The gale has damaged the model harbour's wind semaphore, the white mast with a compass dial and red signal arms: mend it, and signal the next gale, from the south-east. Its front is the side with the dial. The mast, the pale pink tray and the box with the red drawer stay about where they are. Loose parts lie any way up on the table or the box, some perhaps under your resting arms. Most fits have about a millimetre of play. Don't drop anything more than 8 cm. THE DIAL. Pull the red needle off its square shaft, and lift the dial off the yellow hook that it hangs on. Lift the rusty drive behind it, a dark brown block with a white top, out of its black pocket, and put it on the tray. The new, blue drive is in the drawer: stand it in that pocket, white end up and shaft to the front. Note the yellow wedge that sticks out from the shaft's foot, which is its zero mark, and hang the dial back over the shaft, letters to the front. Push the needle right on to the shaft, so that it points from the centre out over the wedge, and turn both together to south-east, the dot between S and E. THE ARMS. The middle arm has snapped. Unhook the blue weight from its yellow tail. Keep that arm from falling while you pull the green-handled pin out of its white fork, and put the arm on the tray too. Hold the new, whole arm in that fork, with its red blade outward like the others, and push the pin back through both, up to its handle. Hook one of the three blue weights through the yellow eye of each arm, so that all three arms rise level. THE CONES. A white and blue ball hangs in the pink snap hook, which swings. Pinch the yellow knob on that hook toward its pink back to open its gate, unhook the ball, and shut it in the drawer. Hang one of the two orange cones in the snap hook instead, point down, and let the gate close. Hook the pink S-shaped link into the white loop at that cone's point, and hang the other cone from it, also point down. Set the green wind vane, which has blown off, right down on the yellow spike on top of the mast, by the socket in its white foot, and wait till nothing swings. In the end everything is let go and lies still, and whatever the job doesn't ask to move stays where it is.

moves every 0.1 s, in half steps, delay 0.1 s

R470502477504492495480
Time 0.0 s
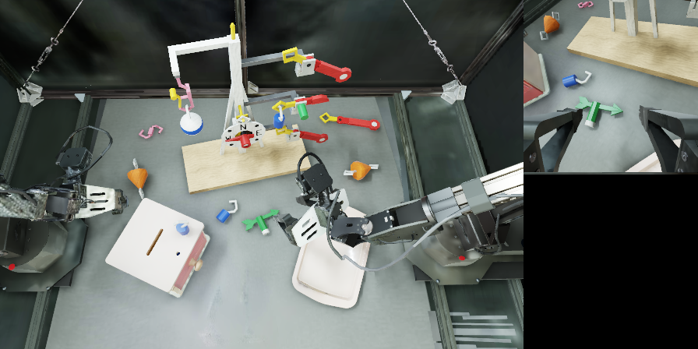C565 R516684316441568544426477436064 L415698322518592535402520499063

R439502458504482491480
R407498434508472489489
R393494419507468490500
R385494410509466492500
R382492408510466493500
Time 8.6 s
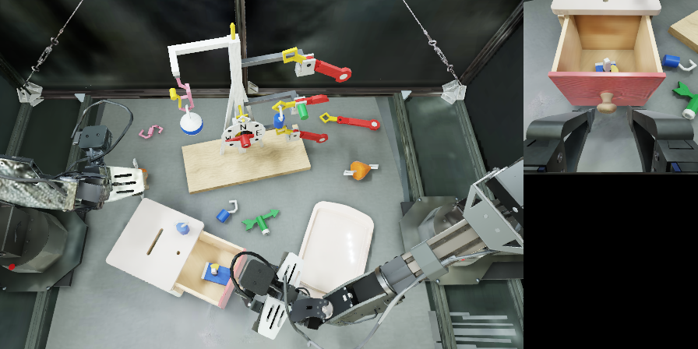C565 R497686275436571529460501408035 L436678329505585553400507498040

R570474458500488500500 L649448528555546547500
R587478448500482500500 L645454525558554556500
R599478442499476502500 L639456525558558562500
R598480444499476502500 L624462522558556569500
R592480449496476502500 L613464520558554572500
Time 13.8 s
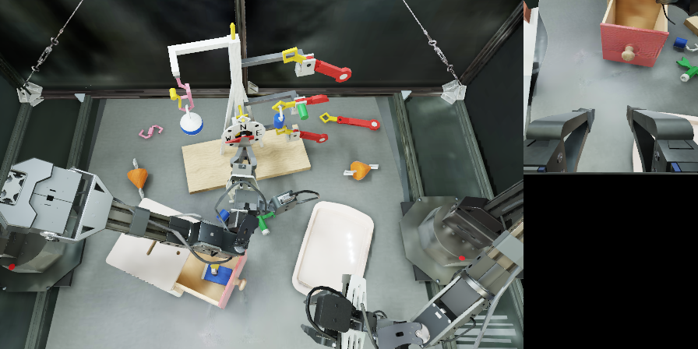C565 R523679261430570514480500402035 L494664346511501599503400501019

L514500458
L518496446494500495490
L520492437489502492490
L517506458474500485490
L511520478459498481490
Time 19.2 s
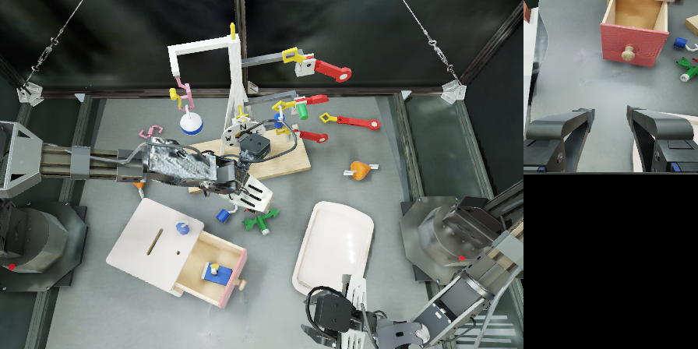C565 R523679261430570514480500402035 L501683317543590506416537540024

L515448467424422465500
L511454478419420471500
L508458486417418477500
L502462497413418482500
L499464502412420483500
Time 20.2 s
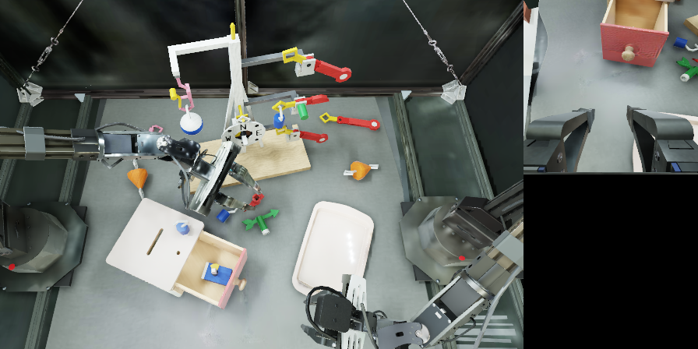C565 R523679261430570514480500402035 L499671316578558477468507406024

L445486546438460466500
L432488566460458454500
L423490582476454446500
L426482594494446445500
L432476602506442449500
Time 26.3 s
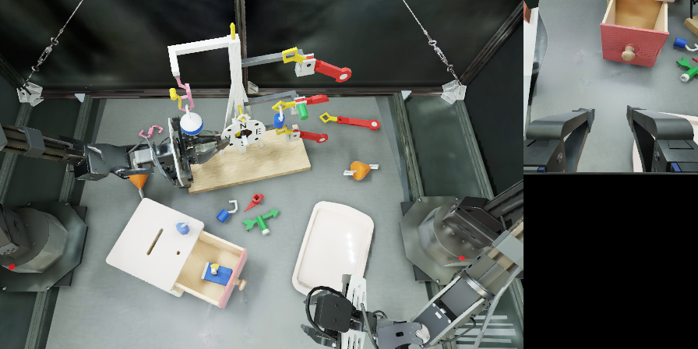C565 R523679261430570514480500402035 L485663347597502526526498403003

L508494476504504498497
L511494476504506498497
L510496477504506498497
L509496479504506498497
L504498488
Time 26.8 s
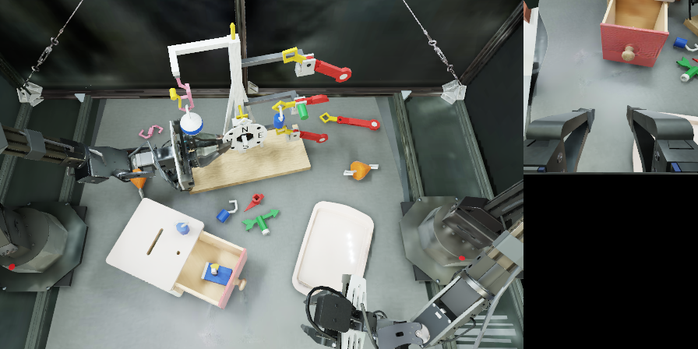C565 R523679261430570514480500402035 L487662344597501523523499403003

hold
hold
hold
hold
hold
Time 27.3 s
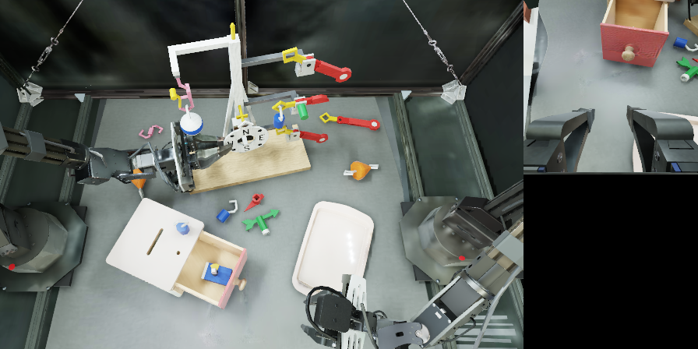C565 R523679261430570514480500402035 L487662343597500523523500403003

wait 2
L499504502
hold
R481496535504518501520 L505502481
R461490571508534503520 L509504459
R446482607512550507511 L494492435515506504497
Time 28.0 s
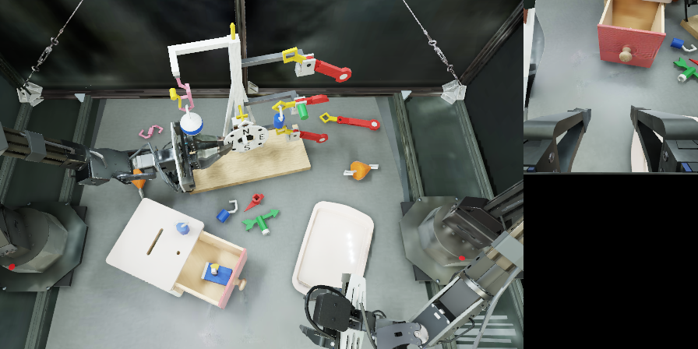C565 R521678265431569521473502404054 L488662341597500524524500403003

R442478626513556510500 L476482426530512507497
R445474634516556512500 L458464420551518509497
R446472637518556513500 L449456408568522509497
R447468638518554516500 L445450388575528504497
R449466640518552516500 L444450369576532503497
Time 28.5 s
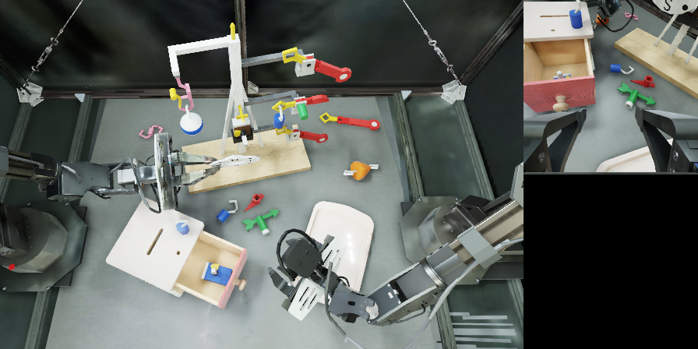C565 R509673294442559556436508424055 L480652323599496510510542410003

R451466641519548517500 L443458361550534498497
R453466640519546517500 L442464358525538497497
R455464642520544520500 L441474357498542499497
R456462640521540521500 L438484360482544501497
R459462637521536521500 L435494358464548508497
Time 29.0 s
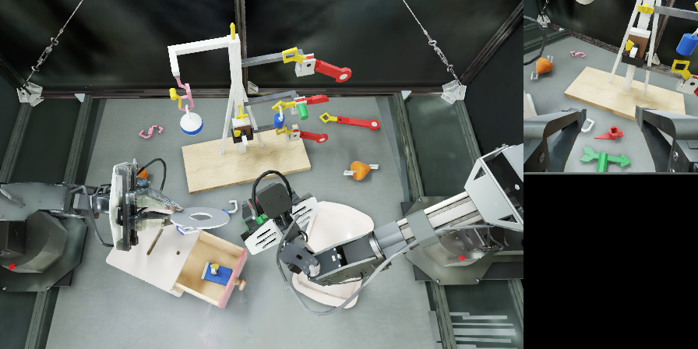C565 R499667324459542581413507452055 L466641291597490480489557419003

R462462629521532521500 L431504360453550515497
R470460613519524522500 L424518362448554526497
R478458599517520521500 L419530365446556534497
R487470560510512513500 L418548380458552539497
R494482528505506506500 L417562391470550540497
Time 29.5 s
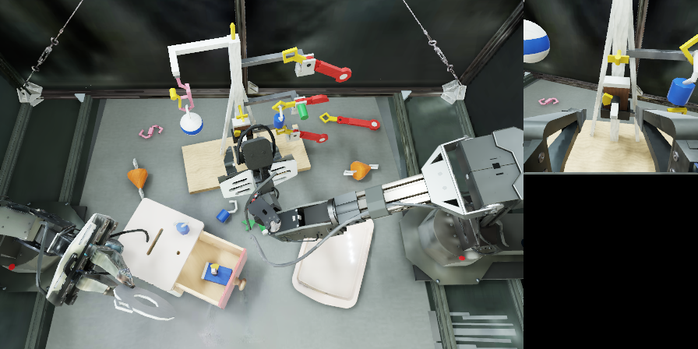C565 R493661347470527592405501469055 L449642261583490445447518417003

R497488510 L424564412485542536497
R498490503 L430564424494536531497
R498490503 L457546454500522520497
R499490502 L482532481500510513497
R500494503 L500522497501500508497
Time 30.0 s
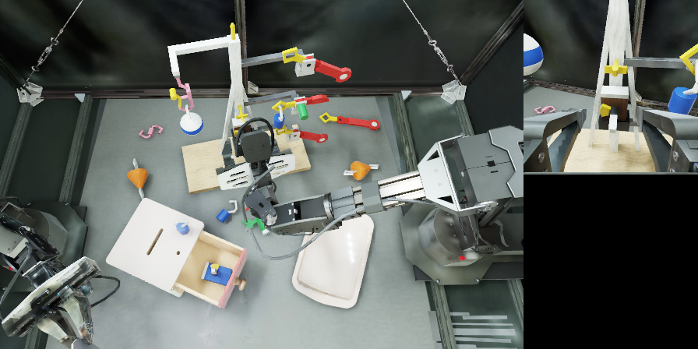C565 R492660348470526592405500469055 L436649247569497427427502431003

L503520500502500507497
L501518498502500507497
L503518500502500507497
L500514500502500507497
L500510500
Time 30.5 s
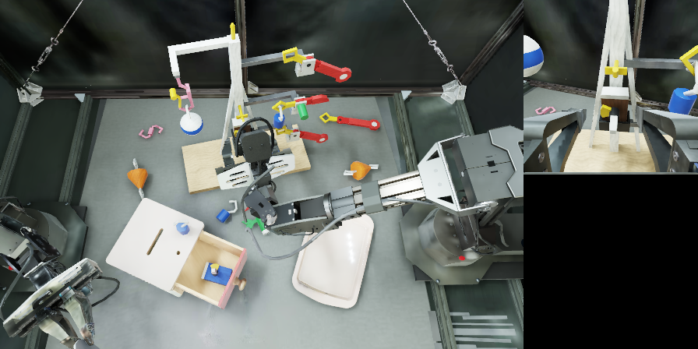C565 R492660348470526592405500469055 L436651246569500427427501431003

L500506500
hold
hold
R496504525500508500500
R494510548501516498500
R493518552501514498500
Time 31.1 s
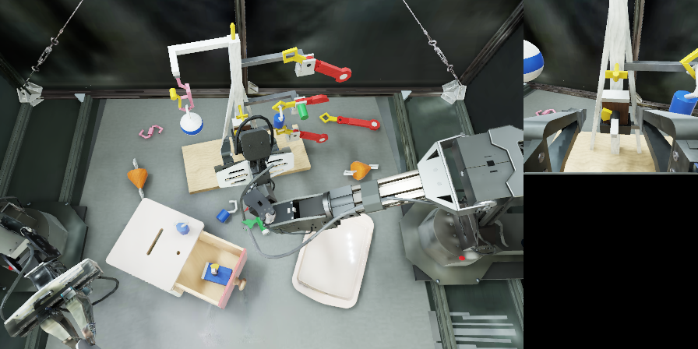C565 R491659351473525593404498473055 L436652246569501427427500431003

R495520546500508497500
R495516524
R496512509
R497512500
R497512498
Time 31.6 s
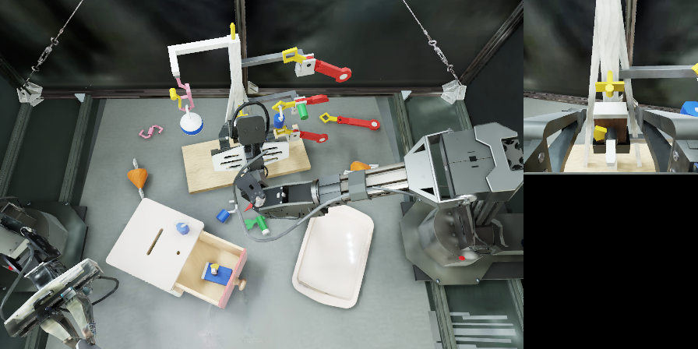C565 R491661357477525594403498477055 L436652246569501427427500431003

R497512498
R498510499
R498508499500500497467
R498504499501500498467
R498502499501500498480
R500502500501500498487
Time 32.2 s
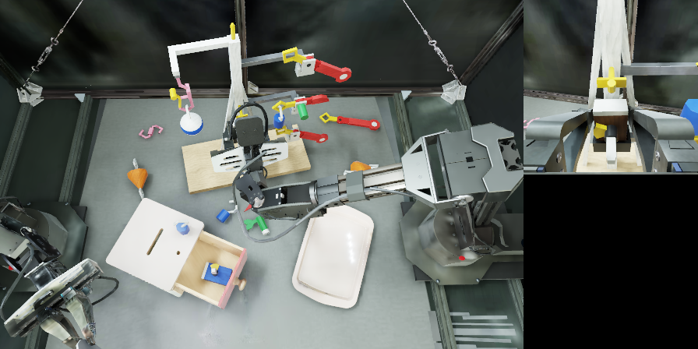C565 R491661357477525594403499477036 L436652246569501427427500431003

R500502500500500500487
R500502500500500500487
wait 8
R503484500
R504466501499502504490
R504456501
R503444500
R503454500
R504472498502498504490
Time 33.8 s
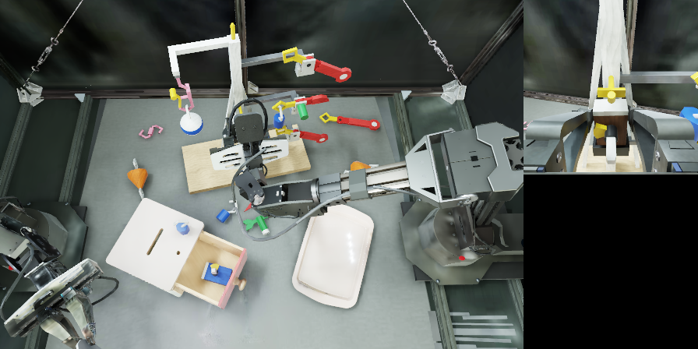C565 R491658357478526594403499477036 L436652246569501427427500431003

R506478489502496504490
R509478479502492504490
R509478472500490503490
R509480469500490503490
R515484454500486503490
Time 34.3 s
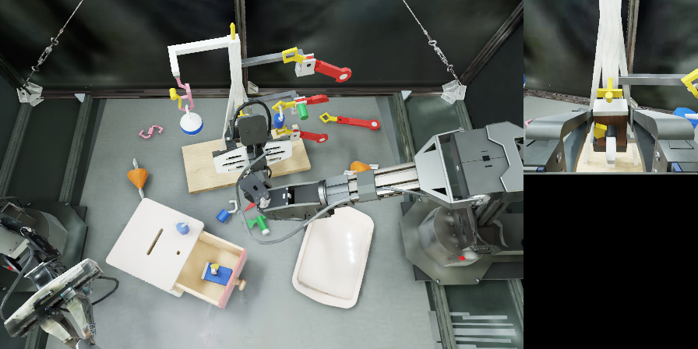C565 R492657353474526593404500473036 L436652246569501427427500431003

R523486440502482501490
R529496432494484495490
R535508434485488486490
R546526437472494474490
R554538436462498464490
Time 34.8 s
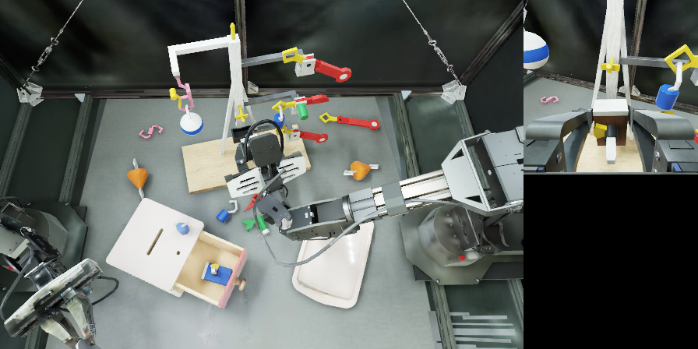C565 R498660340468536587407506464036 L436652246569501427427500431003

R567552422452496451490
R575556411444492445490
R578560398438484446490
R577558395436480446490
R579558389432474448490
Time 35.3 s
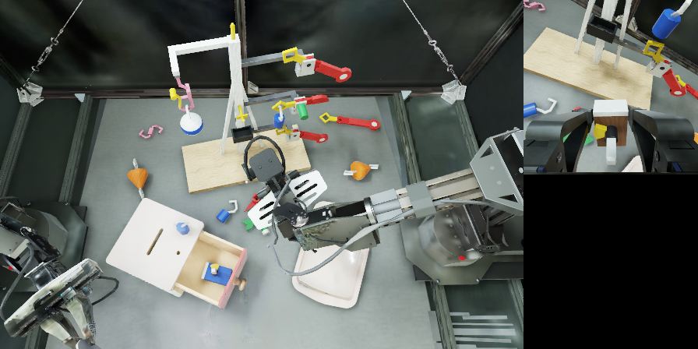C565 R514674322488578561419528449036 L436652246569501427427500431003

R582558386429470448490
R584560390429470451490
R583562395430472454490
R573550407437476464490
R563544417442480471490
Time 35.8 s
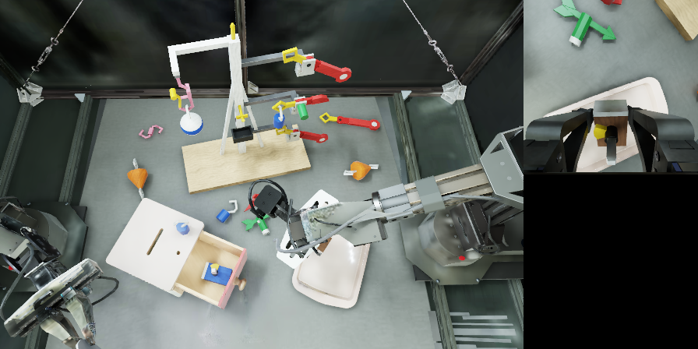C565 R531687298513598514446518418036 L436652246569501427427500431003

R552540432451486478490
R544542443459490481490
R529552465474494488490
R517564481488498493490
R503552492
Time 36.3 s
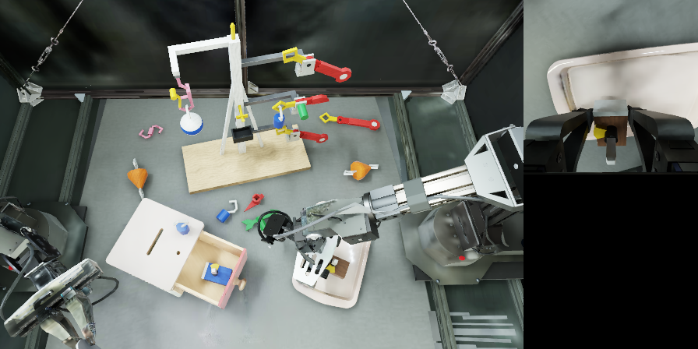C565 R539697287524597490456502410036 L436652246569501427427500431003

R497536498497502500490
R500518497
R504508498
R506504499
R507504500
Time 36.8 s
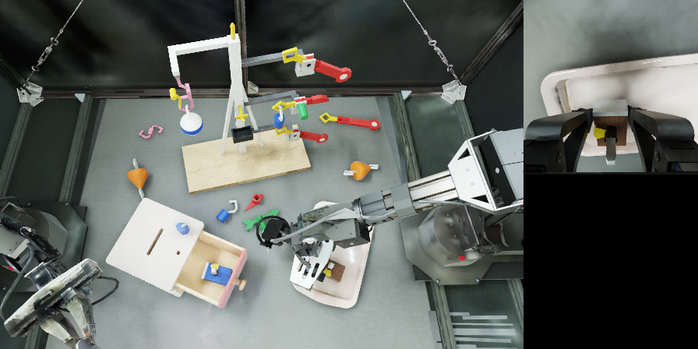C565 R538701287523597490455501411036 L436652246569501427427500431003

R506502499
R504502501
hold
hold
hold
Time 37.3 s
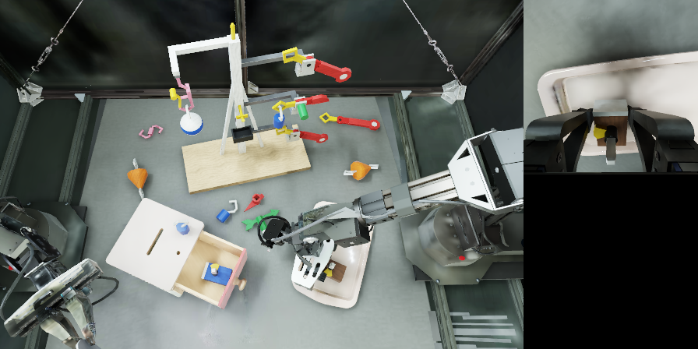C565 R539702287524596489455501411036 L436652246569501427427500431003

hold
hold
R498498499499500502514
R498500499499500502512
R500498500500500500508
hold
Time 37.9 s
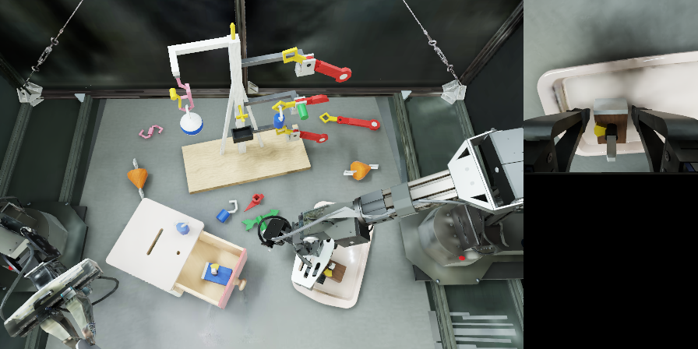C565 R539702287524596489455501411046 L436652246569501427427500431003

hold
hold
R490492500499500504500
R486484499500500507500
R483462502501498506500
R478442506
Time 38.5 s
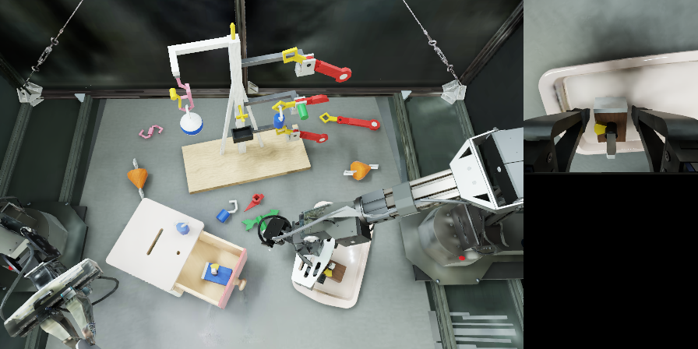C565 R538700287523597489455500410046 L436652246569501427427500431003

R475438506500496503500
R477444507499492502500
R469454501492470504500
R462462497488452506500
R449464491484430511500
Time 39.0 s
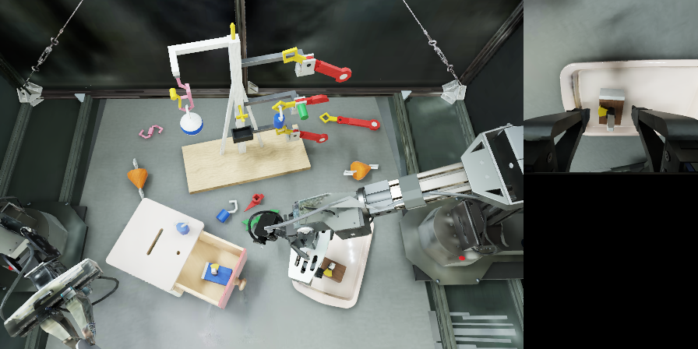C565 R533689288523597489472496404046 L436652246569501427427500431003

R440464490482416511500
R433462489480406513500
R430458487479398514500
R428458483479394514500
R426458481479394514500
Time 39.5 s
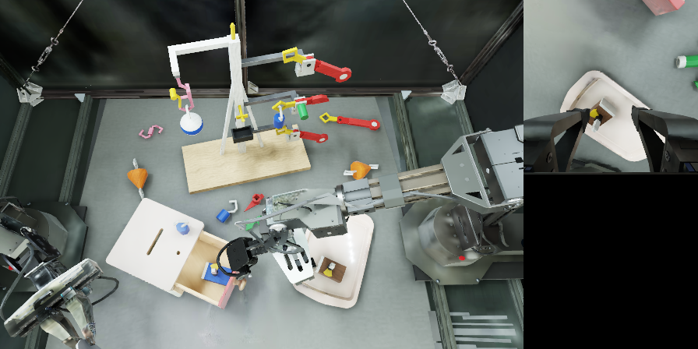C565 R519681288522597490546481413046 L436652246569501427427500431003

R426460481479394514500
R428462483479396517500
R428466483479396517500
R428468483482394517500
R428478483483394515500
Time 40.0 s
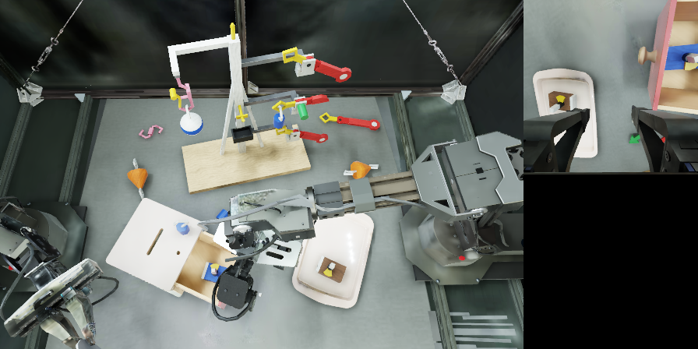C565 R503674287519598492596480482046 L436652246569501427427500431003

R428484483483394515500
R425492483483394515500
R425498486483394515500
R431506485486398515500
R432508486488404516500
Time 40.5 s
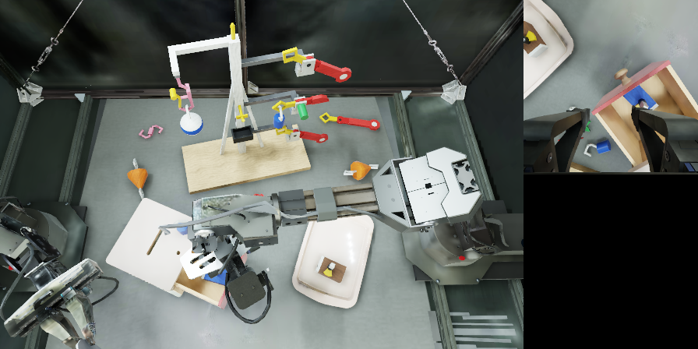C565 R487674285515599494577492564046 L436652246569501427427500431003

R441512488489414512500
R450514490490424510500
R470506493494456508500
R486498492496484505500
R495490494
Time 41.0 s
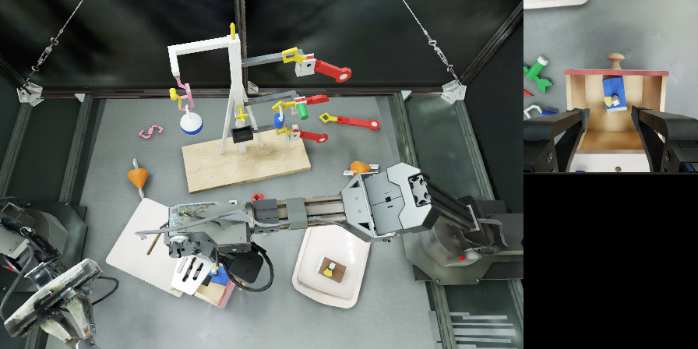C565 R478678284513599494538501592046 L436652246569501427427500431003

R496490495
R496492495
R496492495
R498494496
R501496496
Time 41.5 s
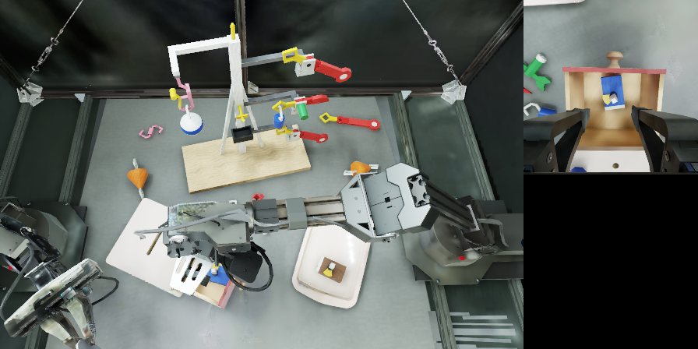C565 R478677284512599493538501592046 L436652246569501427427500431003

R500496497
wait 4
R502514494
R507528488498498503500
R511558486500498500500
R511574488500498497500
R511570488
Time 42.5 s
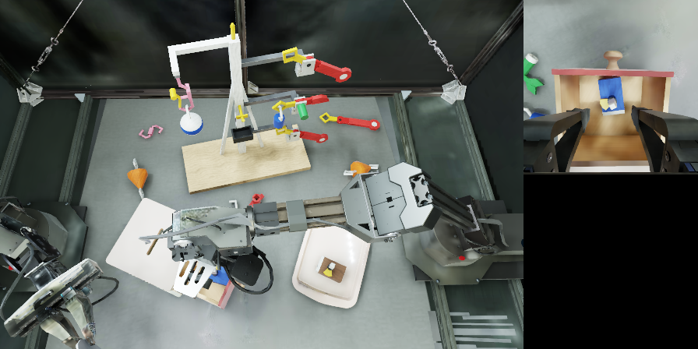C565 R478686282512599493538502593046 L436652246569501427427500431003

R510566493
R510562493
R511554496
R508542496
R504530498501500498500
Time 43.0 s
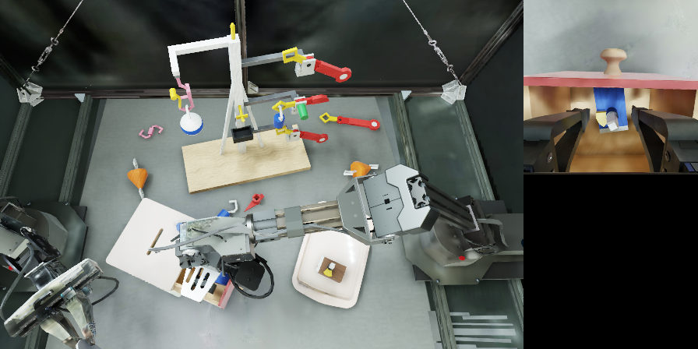C565 R479696282511599493538503593046 L436652246569501427427500431003

R504520498
R507516498
R507512498
R507512498
R510512497
R508512496
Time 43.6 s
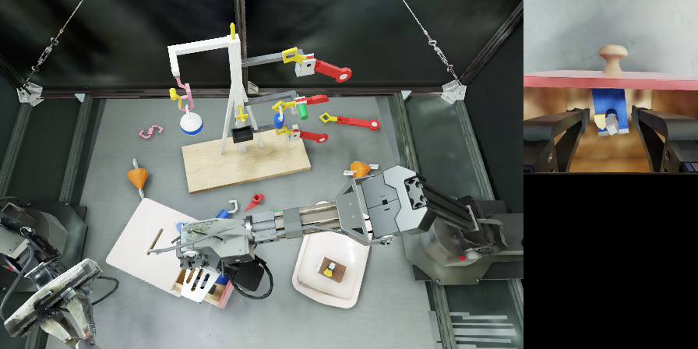C565 R478698282511599493538503593046 L436652246569501427427500431003

R507510498
R504506498
R502502501500500500475
R502502501500500500475
R500500500500500500486
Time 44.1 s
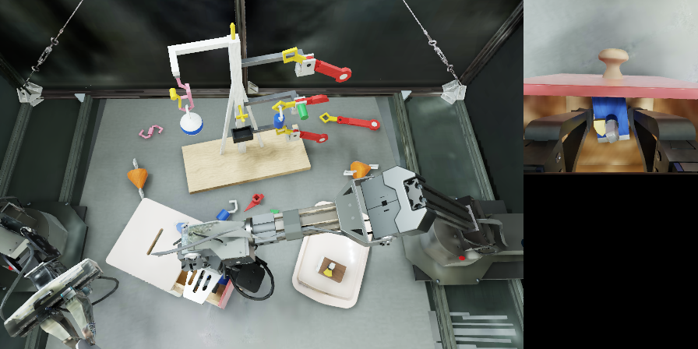C565 R479699282512599493538502593037 L436652246569501427427500431003

R500500500500500500486
R500500500500500500486
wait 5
R493468502500502503490
R488436503500502507490
R488414503500502507490
R486402505498502509490
R489402504499502504490
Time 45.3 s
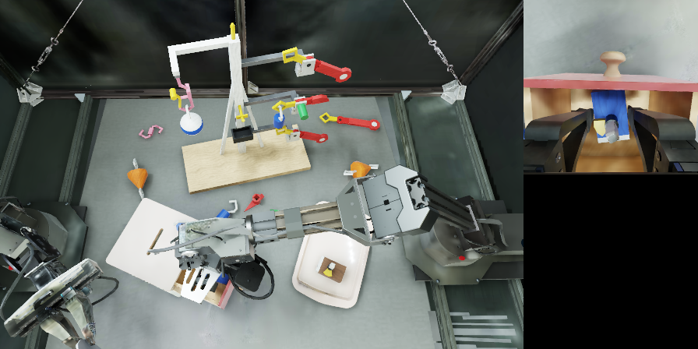C565 R479691282513599493538502593037 L436652246569501427427500431003

R491410506
R492392504
R492374504501502508490
R499400522512514507490
R507436540524526505490
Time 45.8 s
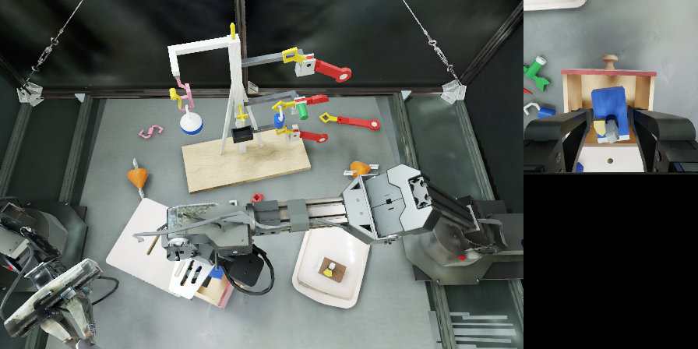C565 R478671283511599495541500591037 L436652246569501427427500431003

R510460566540542510490
R515462582552552517490
R521466599565556524490
R523466608574556529490
R527466613576550535490
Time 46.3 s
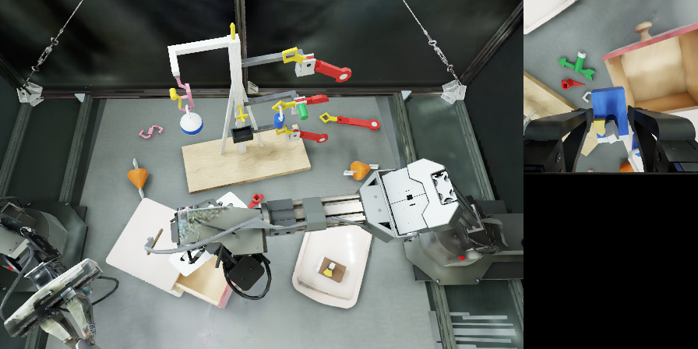C565 R482668302507594533575473561037 L436652246569501427427500431003

R526462615575544540490
R524462617576534543490
R524462617576528543490
R522462613574516544490
R522460607573508546490
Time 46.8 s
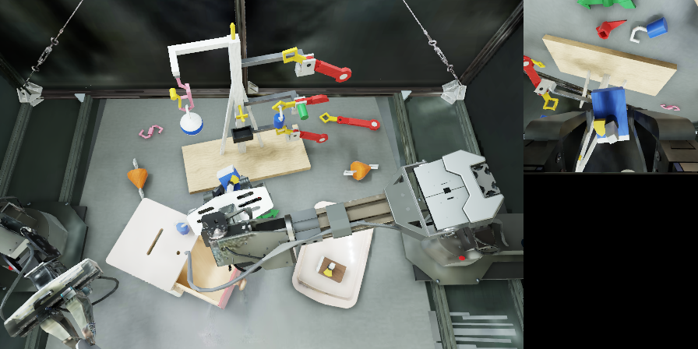C565 R489664327499561579595476519037 L436652246569501427427500431003

R519462600569496545490
R517464593564490544490
R513476582555484537490
R510488570547480528490
R503490542529486515490
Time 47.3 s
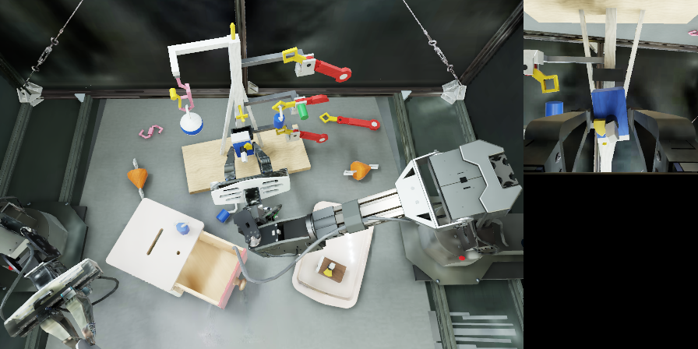C565 R493661345480519596598500520037 L436652246569501427427500431003

R500488520515492507490
R496488505506496502490
R498490503
R498488503
R496488502
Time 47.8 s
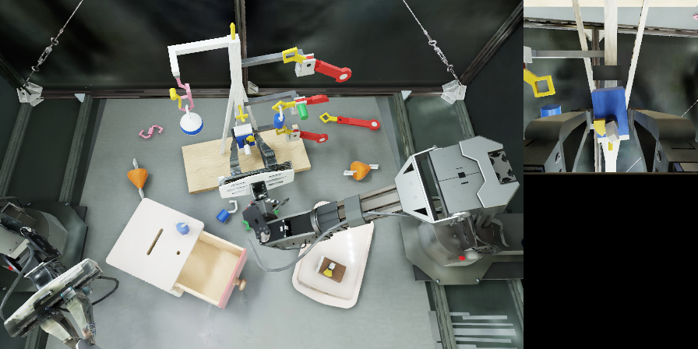C565 R493660347477513596597500523037 L436652246569501427427500431003

R499490502
R499490502
R500492500
hold
hold
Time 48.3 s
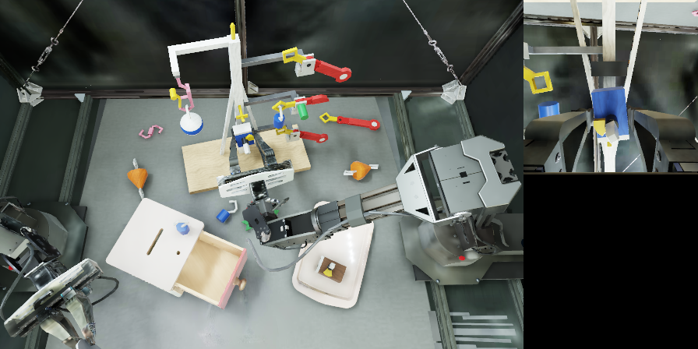C565 R493659347476512596597501524037 L436652246569501427427500431003

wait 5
R498502509493498510490
R496504515484494521490
R493512525487496518490
R491514531494498508490
R492516527
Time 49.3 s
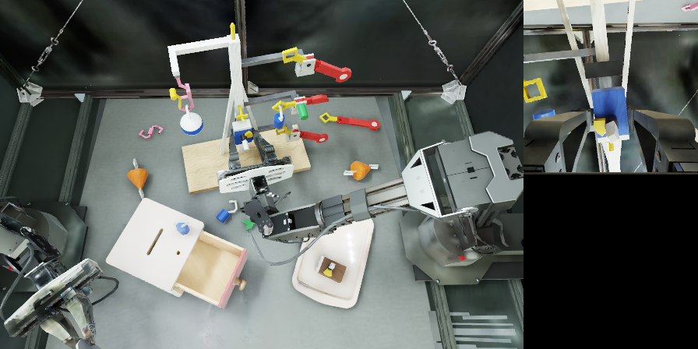C565 R492659350473516595596511526037 L436652246569501427427500431003

R493516522
R493514520
R493514520
R493514520
R492516514
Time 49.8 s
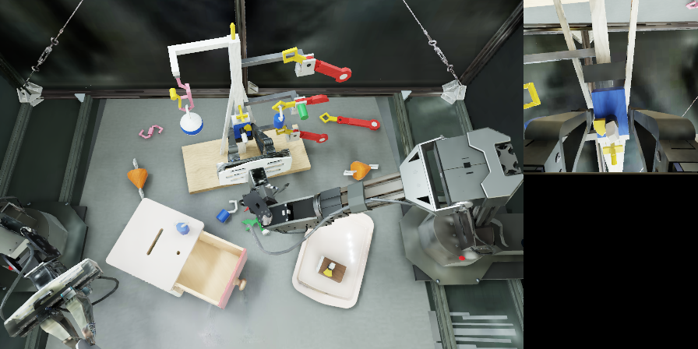C565 R491660354472516595596511526037 L436652246569501427427500431003

R493516510
R495512506
R501508506
R501506506
R501508506
R501508506
R500508503
R500508503
R502508504
R500508503
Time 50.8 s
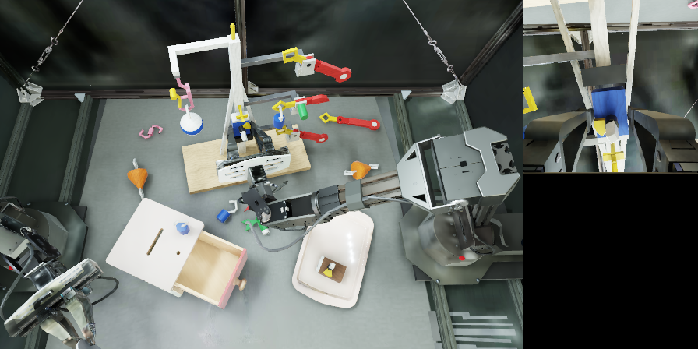C565 R491661355472516595596511526037 L436652246569501427427500431003

R500506503
R500506500
R502506501
R502504501
hold
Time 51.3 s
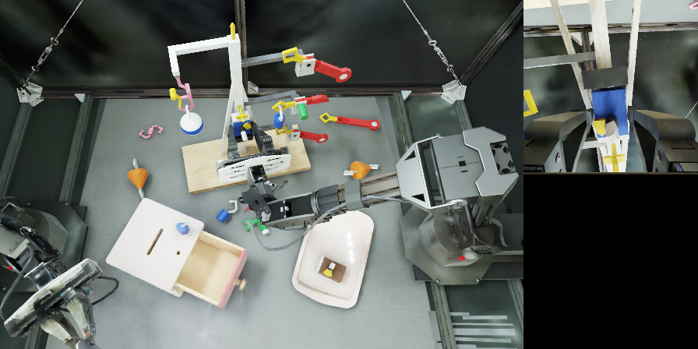C565 R491662356473516595596511526037 L436652246569501427427500431003

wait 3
R500500500506502502490
R499500502512502504490
R500498500510502503490
R498496499
R500498497
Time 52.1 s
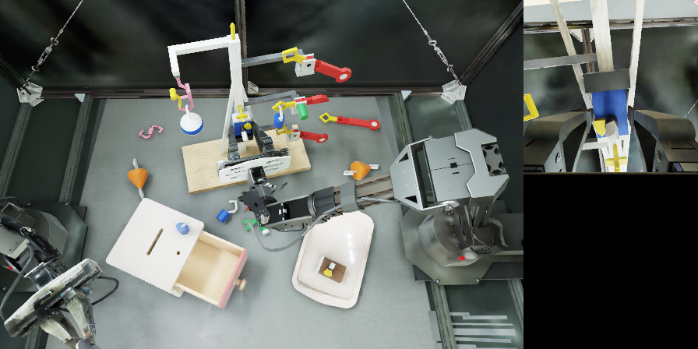C565 R491662356473511596596511525037 L436652246569501427427500431003

R498498496
R498498496
R498498496
R498496499
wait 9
R498498499
R498500499500500503490
R500500500
hold
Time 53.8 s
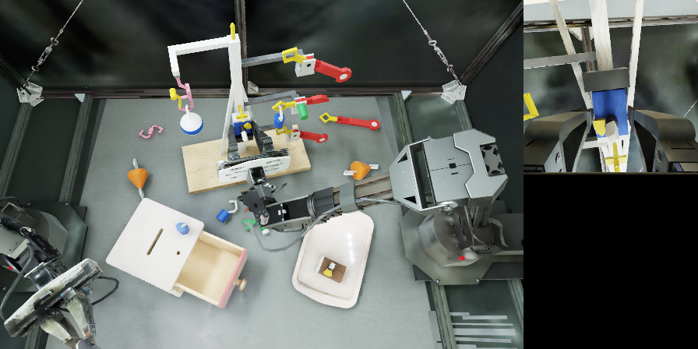C565 R491662356474510596596512525037 L436652246569501427427500431003

hold
hold
R500508497
R500512497
R501510498
R500504500
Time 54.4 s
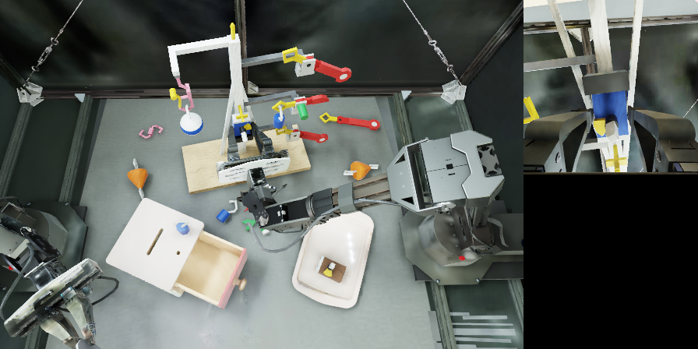C565 R491663356474510596596513525037 L436652246569501427427500431003

R501506498
R501504498
R501504498
R501506498
R501506498
hold
hold
R500504500
hold
hold
hold
R502504501
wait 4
R500504500
R502504501
R500504500
R502504501
R502504501
R502504501
hold
hold
R500504500
R502504501
R502506501
R502500501497500498490
R502494501
R499494502
hold
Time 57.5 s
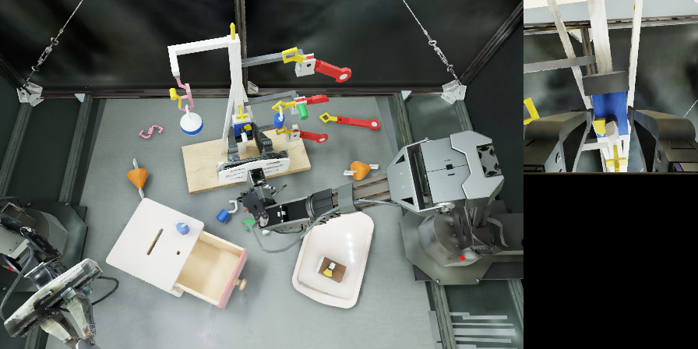C565 R491663356474511596596513525037 L436652246569501427427500431003

R499492502
R499490502
R498488499
R499488502
R498490499
